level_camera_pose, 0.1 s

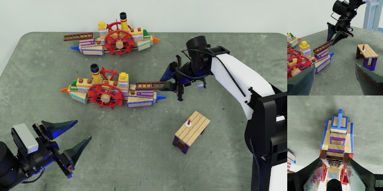R 67 600 464, -65 74 14, -7 13 -99, 32. L -160 492 231, 73 16 67, 68 -1 -74, 59. Camera 715, 0 82 57, 100 0 0
R517650366435574514493513401032 L460623308573516567568499426059

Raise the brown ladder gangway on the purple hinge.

R510647361447583517484510402000 L460623308573516567568499426060
